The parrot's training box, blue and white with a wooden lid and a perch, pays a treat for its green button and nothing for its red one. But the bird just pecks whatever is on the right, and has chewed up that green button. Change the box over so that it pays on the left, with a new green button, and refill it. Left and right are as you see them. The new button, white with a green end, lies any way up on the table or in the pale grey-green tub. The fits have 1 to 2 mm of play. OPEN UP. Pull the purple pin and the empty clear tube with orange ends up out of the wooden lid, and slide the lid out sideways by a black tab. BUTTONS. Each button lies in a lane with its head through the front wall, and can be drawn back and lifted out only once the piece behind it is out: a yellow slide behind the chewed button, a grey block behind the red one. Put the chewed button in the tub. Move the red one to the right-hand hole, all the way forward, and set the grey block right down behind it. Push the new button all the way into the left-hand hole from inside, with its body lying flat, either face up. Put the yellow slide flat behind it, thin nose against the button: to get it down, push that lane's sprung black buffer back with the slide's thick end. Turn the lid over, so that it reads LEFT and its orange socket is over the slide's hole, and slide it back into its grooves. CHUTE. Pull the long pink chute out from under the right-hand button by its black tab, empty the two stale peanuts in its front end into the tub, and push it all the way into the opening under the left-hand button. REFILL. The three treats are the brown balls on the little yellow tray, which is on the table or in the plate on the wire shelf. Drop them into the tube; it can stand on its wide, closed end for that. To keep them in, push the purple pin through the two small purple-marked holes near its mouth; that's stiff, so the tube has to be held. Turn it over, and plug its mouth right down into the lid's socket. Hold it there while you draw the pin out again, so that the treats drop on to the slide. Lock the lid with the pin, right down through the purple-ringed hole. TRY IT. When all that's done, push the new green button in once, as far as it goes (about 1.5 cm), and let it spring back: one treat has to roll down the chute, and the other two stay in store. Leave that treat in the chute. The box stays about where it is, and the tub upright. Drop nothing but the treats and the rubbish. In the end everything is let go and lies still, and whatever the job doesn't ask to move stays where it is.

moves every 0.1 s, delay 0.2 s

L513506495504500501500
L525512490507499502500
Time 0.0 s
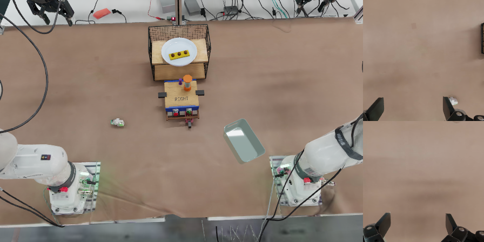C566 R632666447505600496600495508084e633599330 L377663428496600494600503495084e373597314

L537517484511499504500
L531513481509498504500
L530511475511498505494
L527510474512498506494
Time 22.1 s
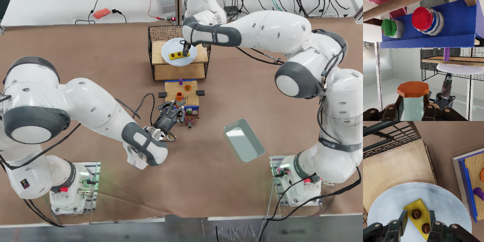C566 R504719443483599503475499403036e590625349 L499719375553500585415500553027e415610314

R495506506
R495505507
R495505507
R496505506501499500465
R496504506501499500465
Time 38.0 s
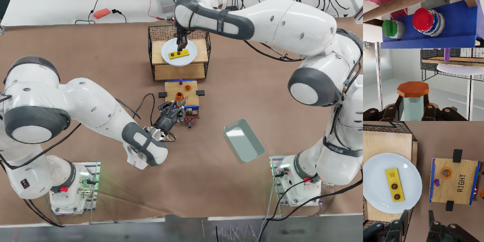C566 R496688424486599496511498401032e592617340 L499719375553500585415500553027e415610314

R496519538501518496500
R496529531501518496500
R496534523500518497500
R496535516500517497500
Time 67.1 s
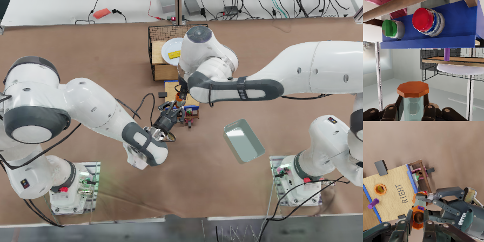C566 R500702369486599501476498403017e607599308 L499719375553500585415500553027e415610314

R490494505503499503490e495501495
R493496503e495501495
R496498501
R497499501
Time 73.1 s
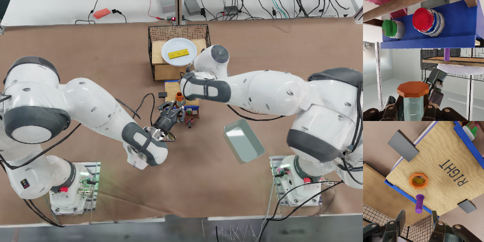C566 R500725407463588530436499423042e582613304 L499719375553500585415500553027e415610314

R502501507502502502500
R502500506502501502500 L500500500513500520490
R502499505 L500500500527500539490
R502499504 L500500500537500554490
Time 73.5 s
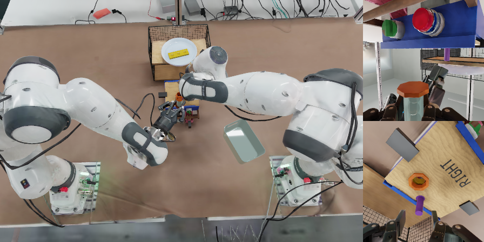C566 R500727407463588531435500424042e580614305 L499719375553500585415498553027e415610314

R502499502 L500500500541500560490
R501498500 L500500500543500563490
R500498498 L500500500543500564490
R500499498 L500500501530500546490
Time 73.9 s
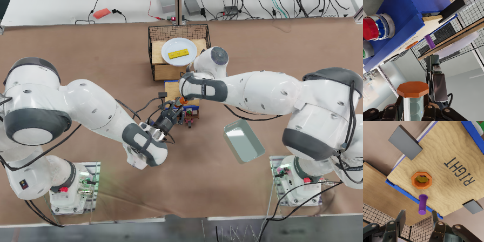C566 R500727409463587533435500424042e580614305 L499719375553499585432440542027e416610313

R500499497 L500500501517500527490
R500499498 L500500501507500513490
R501499498 L500499501503500507490
R501499498 L500499501501500505490
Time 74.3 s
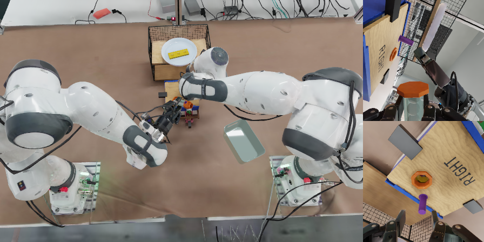C566 R500727409463587533435500424042e580614305 L499719374553499585466408520027e417610311

R501499498 L500499501500500504490
R501499498 L500498501
R501499498 L500497501
R501499498 L500497500
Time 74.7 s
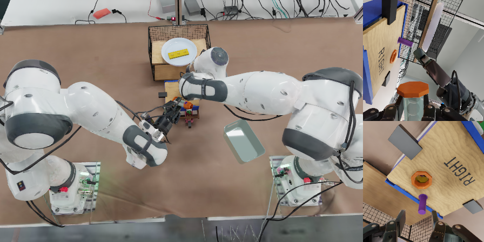C566 R500727409463587533435500424042e580614305 L499719375553500584471406518027e416610311

R501499498
R501499498
R501500498 L498501500
R502501498 L499502500
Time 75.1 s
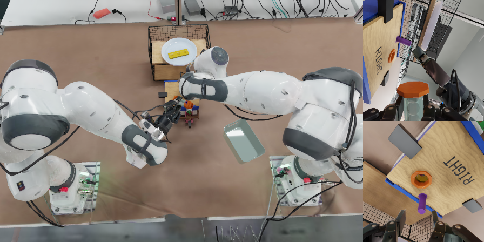C566 R500726409462587533435500424042e580614305 L499718375554500584471406519027e415609310

R502501499
R501501499
hold
hold
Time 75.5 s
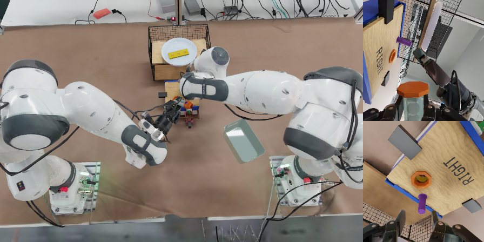C566 R500726409462587532435500424042e581614306 L499719375554501584472406519027e415609310

hold
R499503499
R499506498
R498507499
R498507501
R497511506
R496513509
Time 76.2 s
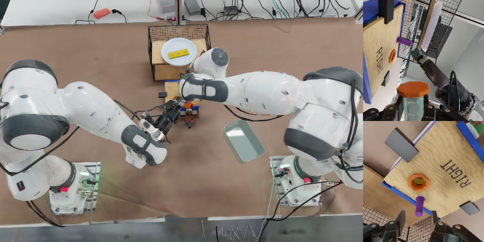C566 R500728407462587532435499424042e581614306 L499719375554501584472406519027e415609310

R495515512
R495512513
R493511514
R491511515502502499500
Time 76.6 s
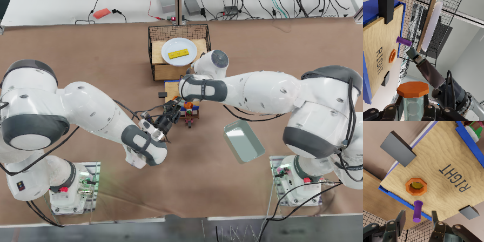C566 R500730406461587530436498424042e580614307 L499719375554501584472406519027e415609310

R490513515503502499500
R490515516503502499500
R491517516503502498500
R493515516503501498500
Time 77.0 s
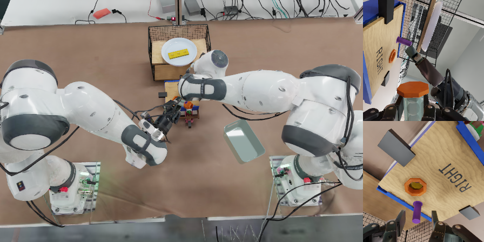C566 R499731407461587530435497424042e580615308 L499719375554501584472406519027e415609310

R494513516503501498500
R494511515502501499500
R494509514502502499500
R494508513502502499500
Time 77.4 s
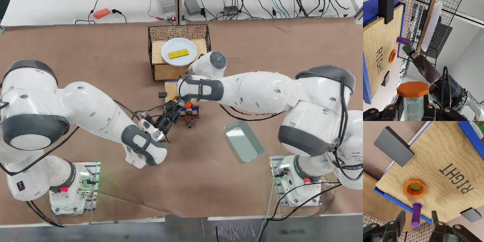C566 R499733407461587530436498424042e578616308 L499719375554501584472406519027e415609310

R495508513502502499500
R496509511502501498460
R498510508502501498460
R499508505501501498460
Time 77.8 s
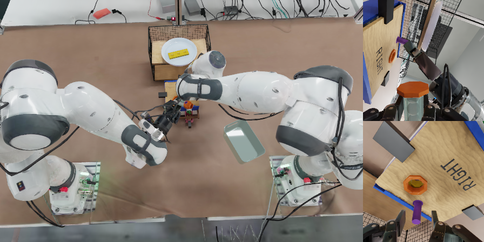C566 R497733409461587531435498424042e577617309 L499719375554500584472406519027e415609310

R500504502500501499474
R500501499499501500487
R502501499499501500487
R502501499499501500487
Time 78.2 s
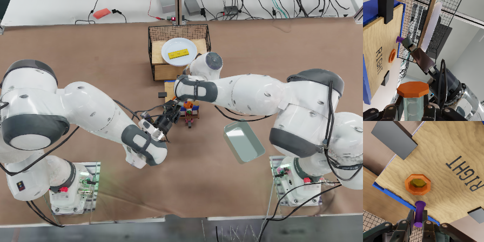C566 R496735411462586533435501424014e575620309 L499718375553500585471406519027e415609310

R502501499
R502501498
R502501498
R502501498
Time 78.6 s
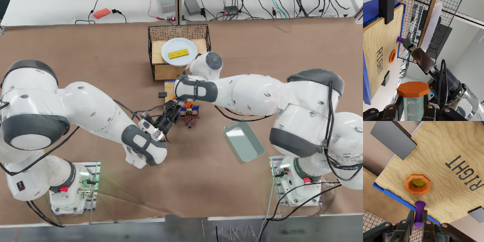C566 R497735411462586533434500424014e575620309 L499719375553500585471406519027e416609310

R502501498
R502501498
R502501498
R502501498
R502501498
R502501498
R502501498
R502501498
R502501498
R501501498
R501501498
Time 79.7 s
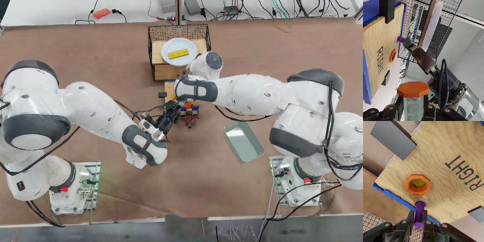C566 R497735411462587533434500425014e575620309 L499719375553500585471406519027e416609310

R501501498
R501501499
R501489499
R501477499
R501465499
R500455500
R500442498499494500490
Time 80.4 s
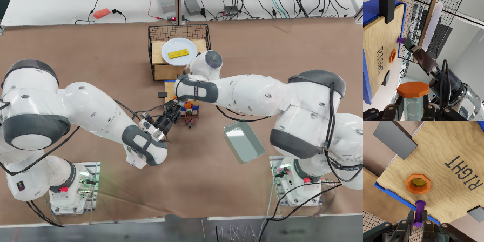C566 R497733411464587532434501425014e575619307 L499719375553500585471406519027e416609310

R500432496496489498490
R499423493493483497490
R497417492490479497490
R493413492489476498490
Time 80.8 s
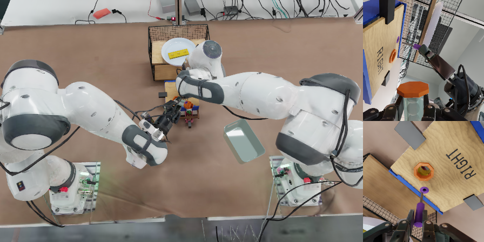C566 R498722411468590530439505421014e579616303 L499719375553500585471406519027e416609310

R491411493490474499490
R489412489491472500490
R489414486492471501490
R488422475492471501490
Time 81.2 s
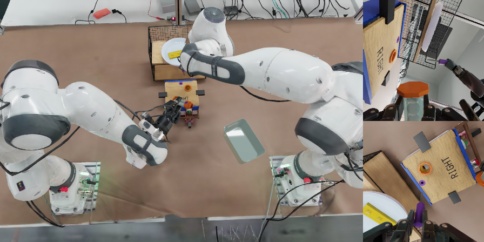C566 R500702407471595513457499410014e589608306 L499719375553500585471406519027e416609310

R487429465492471501490
R486446458493473502490
R486461455494475504490
R487472459495479505490
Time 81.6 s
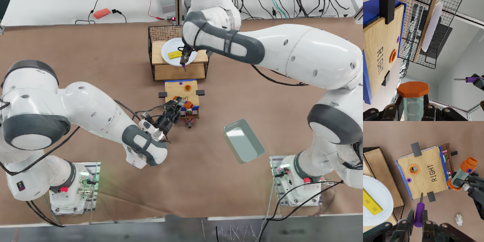C566 R499684398475597494481489402014e595604310 L499719375553500585471406519027e416609310

R489481459495479505490
R490484457495479506490
R490486458495479506490
R492497464495480507490
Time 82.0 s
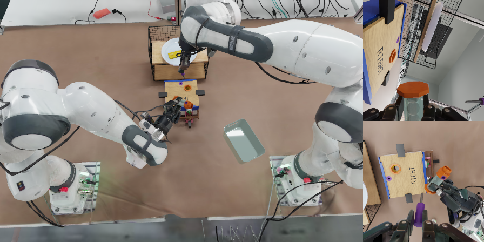C566 R498681385479596482500481402014e598603311 L499719375553500585471406519027e416609310

R494506472494482508490
R494510479494484509490
R493507485495487509490
R492504492497492509490
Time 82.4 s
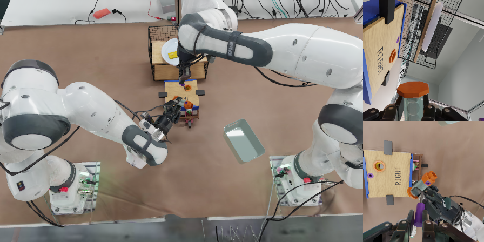C566 R499686374484595473516476404014e598603310 L499719375553500585471406519027e416609310

R491500496498495508490
R490498498499496509490
R488497500500497509490e510496507
R487496501501498509490
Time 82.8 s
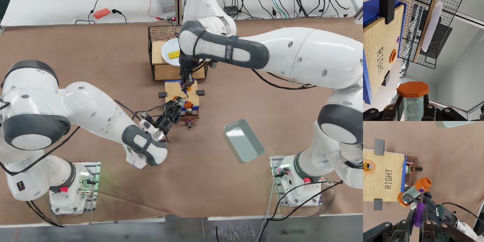C566 R501692370486594468522471407014e598603311 L499719375553500585471406519027e416609310

R487495502501498509490
R488493502501498509490
R489491502501498509490
R488489502501498510490
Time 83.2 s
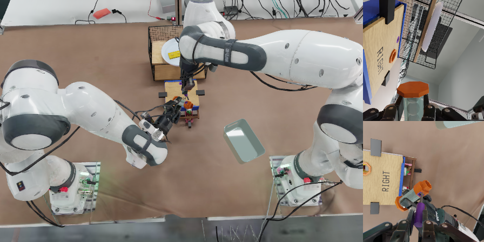C566 R501696369487594467523471407014e597603311 L499719375553500585471406519027e416609310

R487486503501498510490
R487484503501498510490
R486482502501498510490
R486482502501498510490
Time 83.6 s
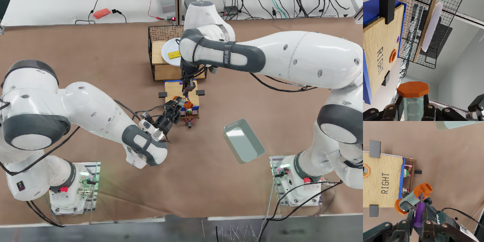C566 R502698369487594468522471407014e598603311 L499719375553500585471406519027e416609310

R486482502501498510490
R489483501500498509490
R493487500499499506490
R497493500499500503490
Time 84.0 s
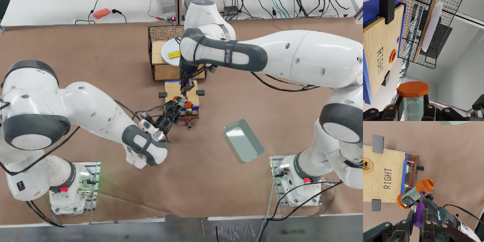C566 R500696370483593469525473407014e599603311 L499719375553500585471406519027e416609310

hold
R499504500
R499505500
R499505501
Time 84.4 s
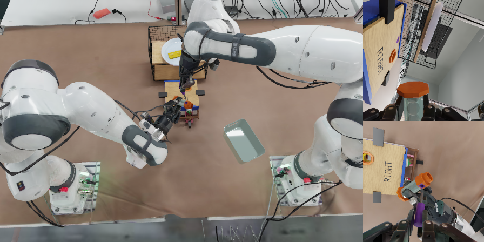C566 R499692370479592467527473407014e602601313 L499719375553500585471406519027e416609310

R499503502
R499502503
R499502503
R499502503
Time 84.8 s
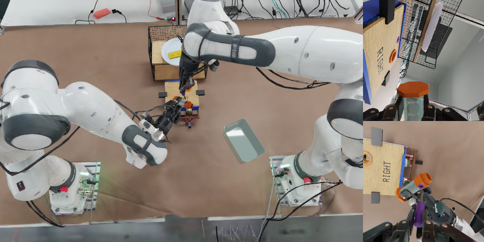C566 R499693369479592467527473408014e602601312 L499719375553500585471406519027e416609310

R499502503
R499502503
R499501503
R499500502
R499498502
R499497502
R499497501
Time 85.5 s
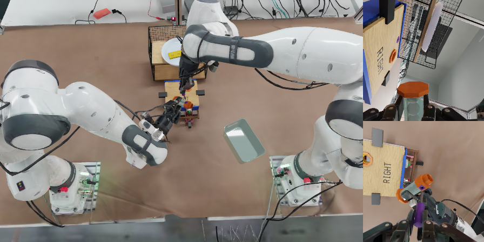C566 R499694370480592467526473407014e601602312 L499719375553500585471406519027e416609310

hold
hold
R500500498
R501500498
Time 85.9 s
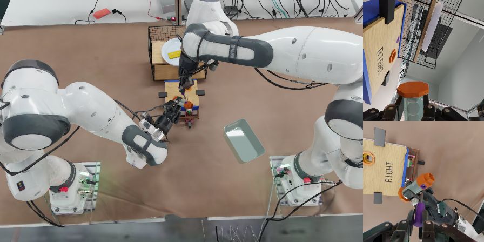C566 R498694370479592468526474407014e601602312 L499719375553500585471406519027e416609310

R501500498
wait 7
R499501499500499500490
R497503498501498499490
R496505497501498499490
R494508497502497498490
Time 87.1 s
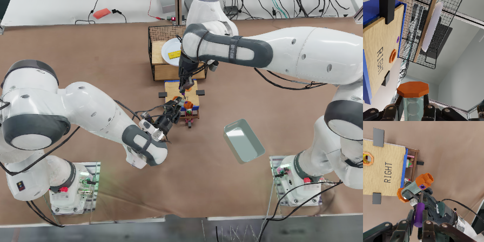C566 R499694370480592468526473407014e600602312 L499719375553500585471406519027e416609310

R496507498502497498490
R498509499502498499490
R500509499
R501508500
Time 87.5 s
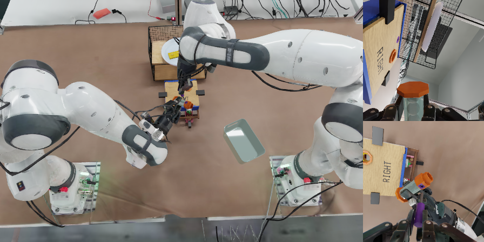C566 R498695369482593468527474407014e599602311 L499719375553500585471406519027e416609310

R502508500
R503510499
R503510499
R503509499
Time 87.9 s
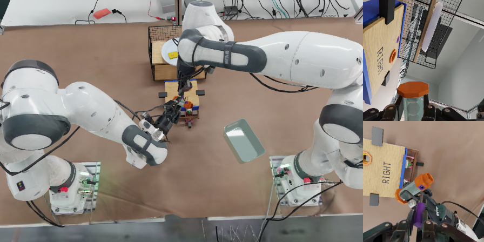C566 R498696368483593468527474407014e598603311 L499719375553500585471406519027e416609310

R502508499
R501507500
R500506500
R500506500
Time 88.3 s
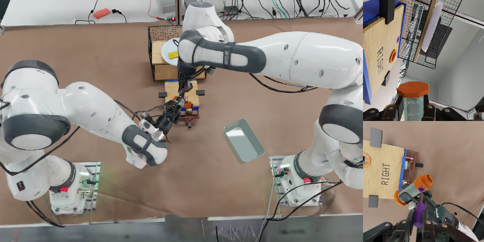C566 R498697368483593468527473408014e598603311 L499719375553500585471406519027e416609310

R501505499
R501503498
R501500498
R501498498
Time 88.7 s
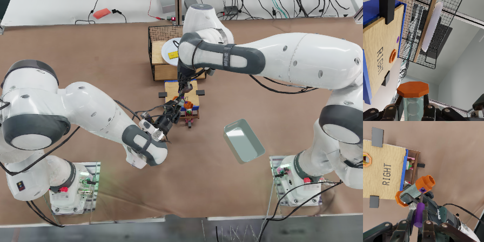C566 R498699369483594469528475407014e598603311 L499719375553500585471406519027e416609310

R501496498
R501496498
R501496498
R501497498
R502498499
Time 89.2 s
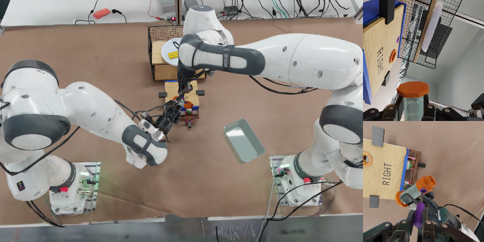C566 R498699368482594470528475407014e598603311 L499719375553500585471406519027e416609310

hold
hold
hold
hold
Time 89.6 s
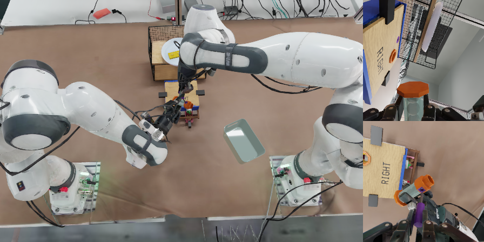C566 R498698368481593469529475408014e599602311 L499719375553500585471406519027e416609310

hold
hold
R500501502
R500501502
R500501502
R500501502
R500501502
R500501502
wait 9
R501505500
R502510499
R504515498
R506519496
R505516497
R505516496 L501498501
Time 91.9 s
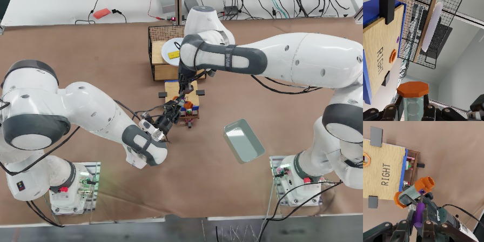C566 R499700368482593469528475407014e599602311 L499719375553501585471406519027e416609310

R505515496 L502497501
R504515496 L502497501
R504515495 L502497501
R504514495 L502497500
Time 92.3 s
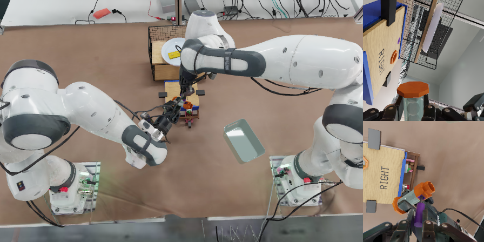C566 R500704368482594470528475407014e599602311 L498719375553501585472406519027e416609310

R504514496 L502497500
R504512496 L502497500
R502510496 L501498500
R501507497
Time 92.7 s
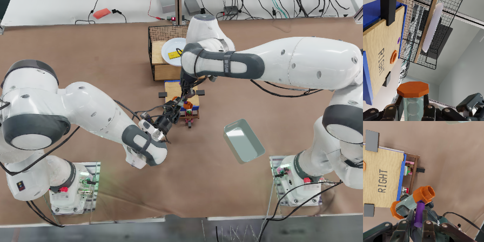C566 R501706367483594470528475407014e599602311 L499719375553501585472406519027e416609310

R501506497
R501506497
R501506497
R500505497
R501505497 L501498500
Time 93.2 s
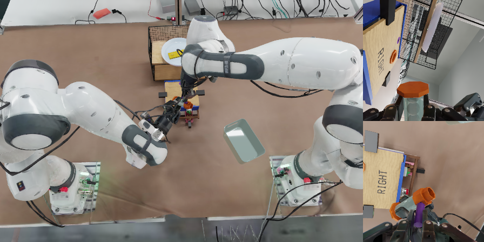C566 R501707367483594470529475407014e599602311 L499719375553501585472406519027e416609310

R501504497 L501497500
R501504497 L501497501
R501503497 L501496501
R501503497 L501496501
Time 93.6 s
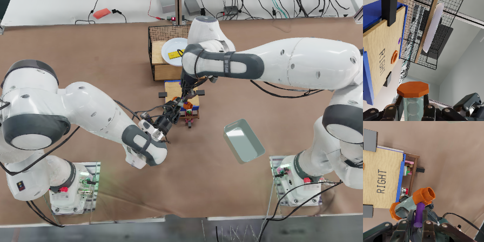C566 R501708367482593469529475407014e599602311 L498720374553501585472406519027e416609310

R501503497 L501496501
R501503497 L502496501
R501503497 L501496501
R501503497 L501496501
R501503497 L502496501
R501503497 L502496501
R501504497 L502496500
R502505497 L502497500
R502505497 L502497500
R502505496 L502497500
R502506496 L502497500
R502507496 L502497500
R502507496 L502497500
R502507496 L502497500
R502507496500500499524 L502497500
R502507496500500499524 L501497500
R502507496500500499524 L501497500
R501506496500500499515 L498506498
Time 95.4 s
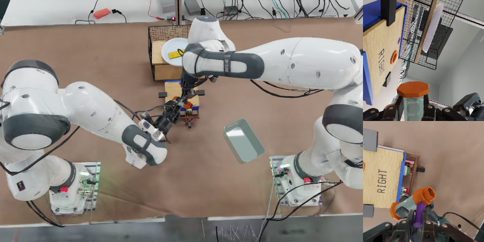C566 R501708367481593469528475407018e599602311 L499718375553500585471406518027e416609310

R499501499 L494515496498501503490
L495514495498501503490
L495513496498501503490
L495513496498501503490
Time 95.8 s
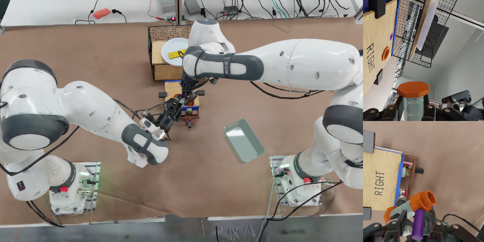C566 R502709366482593469528475408038e599602311 L500715376553497585469406517027e415609310

R499499501 L495512497499501503490
R498497502 L496510498
R498495501 L497508499
R498494501 L499506500
